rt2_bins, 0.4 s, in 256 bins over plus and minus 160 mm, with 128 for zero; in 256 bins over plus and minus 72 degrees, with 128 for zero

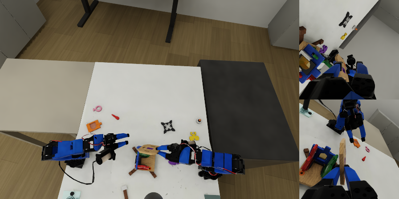R 45 -62 153, 14 92 -36, 84 8 54, 7. L 71 83 141, 28 -91 -32, 65 -7 76, 30. Camera -90 -19 824, 47 2 -88, 8 -100 2

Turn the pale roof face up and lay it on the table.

0 144 139 116 144 190 106 255 133 131 125 120 111 129 186
